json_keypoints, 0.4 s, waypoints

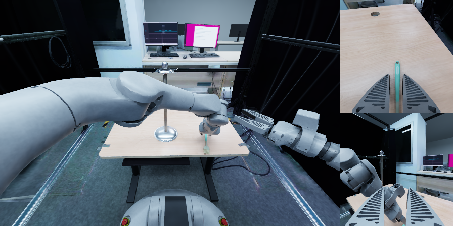R 346 -270 255, 74 67 0, 67 -74 0, 59. L 498 -190 21, 57 -11 -82, -19 -98 0, 33. Base. Camera -121 26 568, 84 0 -54, 0 -100 0
{"right": {"points": [257.2, -351.0, 255.2, 319.4, -241.1, 255.1, 372.6, -299.5, 254.8]}, "left": {"points": [430.1, -177.1, 119.4, 493.0, -216.0, 21.2, 502.9, -163.7, 21.2]}, "base": [0.0, 0.0, 0.000]}

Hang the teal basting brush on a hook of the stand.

{"right": {"points": [257.1, -350.9, 255.1, 318.8, -240.5, 254.8, 372.9, -299.9, 254.6]}, "left": {"points": [429.4, -177.9, 117.0, 492.4, -216.7, 18.8, 502.2, -164.7, 18.8]}}
